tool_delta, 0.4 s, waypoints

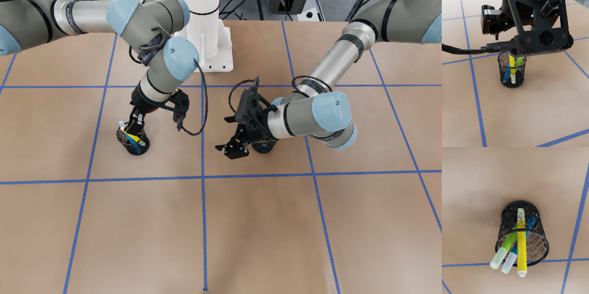R -237 618 368, -58 82 2, -4 -1 -100, 88. L 32 596 307, -68 71 19, 27 0 96, 87. Camera 812, 5 91 41, 100 -5 0

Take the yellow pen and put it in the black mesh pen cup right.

R492501474500500500500 L500500500500500500501
